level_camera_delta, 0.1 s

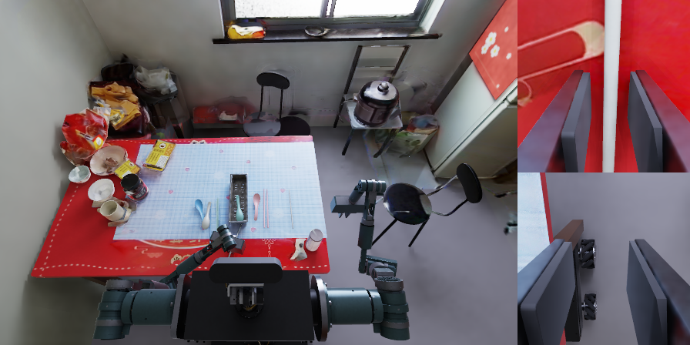R 372 1196 518, -2 100 1, 100 2 0, 23. L -167 1308 385, 0 100 -1, 95 0 -30, 17. Camera 1320, -2 84 54, 100 2 0

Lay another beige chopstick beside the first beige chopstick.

R500500500500500500499 L500500500500500500484
